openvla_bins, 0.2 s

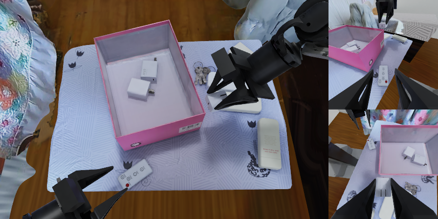R 107 -23 453, -59 48 65, -29 -88 38, 35. L -98 143 441, 76 -37 53, 59 73 -33, 50. Base. Camera 551, -1 -40 -92

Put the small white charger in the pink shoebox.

123 121 120 128 129 129 0 128 128 128 128 128 128 147 128 128 128
